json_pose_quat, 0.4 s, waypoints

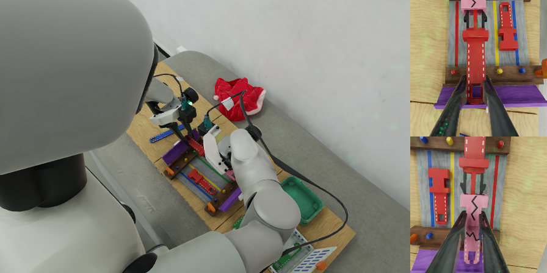R 298 -7 105, -1 40 -92, 100 4 1, 14. L 295 91 101, 1 -67 -74, -100 -1 0, 17. Camera 22 -224 755, 40 38 -84, 69 -73 0
{"right": {"position": [0.298, -0.007, 0.105], "rotation": [0.142, -0.676, -0.708, -0.145], "gripper": 0.014}, "left": {"position": [0.295, 0.091, 0.101], "rotation": [0.253, 0.664, -0.656, 0.254], "gripper": 0.017}}

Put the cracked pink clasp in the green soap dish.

{"right": {"position": [0.298, -0.006, 0.127], "rotation": [0.144, -0.677, -0.707, -0.145], "gripper": 0.000}, "left": {"position": [0.295, 0.109, 0.121], "rotation": [0.249, 0.666, -0.656, 0.252], "gripper": 0.000}}
